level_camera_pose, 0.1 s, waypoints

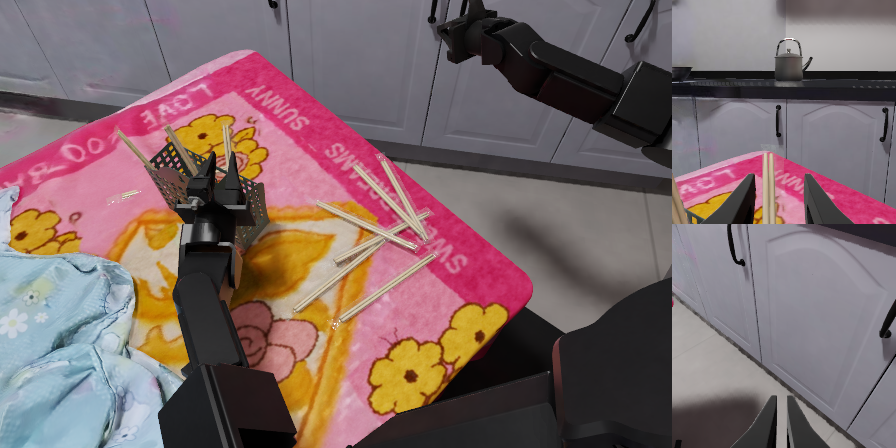R 205 586 862, -50 36 79, 84 0 54, 5. L -164 551 498, 2 -25 97, 100 0 -2, 25. Camera 739, 0 82 57, 100 0 0
R551646466450536579584500554005 L459638374502475597600500498025

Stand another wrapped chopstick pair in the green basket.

R551647466450536579584500554005 L461633367509479597600503491026
